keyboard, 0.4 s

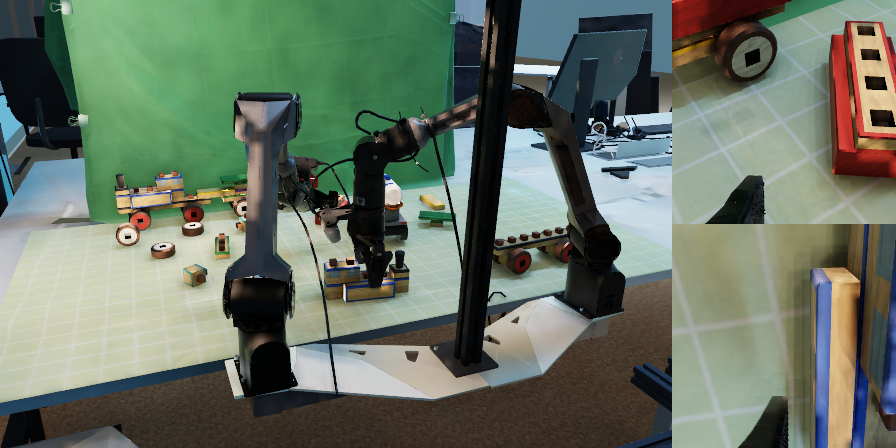R 59 448 928, 1 100 2, -20 -2 98, 90. L -58 417 1216, 20 42 88, 97 3 -23, 96. Camera 499, 0 36 93, 100 0 0

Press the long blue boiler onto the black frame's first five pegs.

R> f12 s1 x1
